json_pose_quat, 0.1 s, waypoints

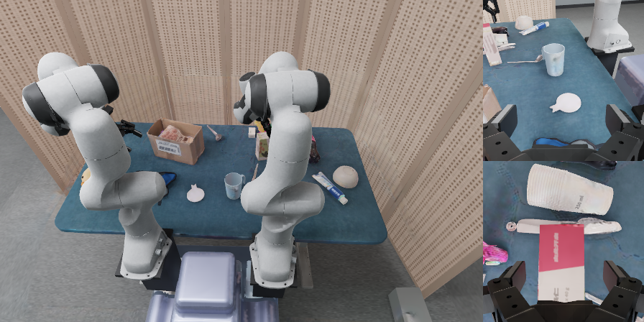R 522 -223 169, 9 -33 -94, -96 -29 1, 75. L 311 338 262, -17 -88 -45, -98 19 0, 85. Camera -537 -157 1066, 69 4 -72, 6 -100 0
{"right": {"position": [0.522, -0.223, 0.169], "rotation": [0.107, 0.791, -0.587, 0.134], "gripper": 0.075}, "left": {"position": [0.311, 0.338, 0.262], "rotation": [0.403, 0.544, -0.656, 0.334], "gripper": 0.085}}

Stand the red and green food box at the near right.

{"right": {"position": [0.523, -0.223, 0.131], "rotation": [0.102, 0.792, -0.586, 0.135]}, "left": {"rotation": [0.403, 0.544, -0.657, 0.333]}}
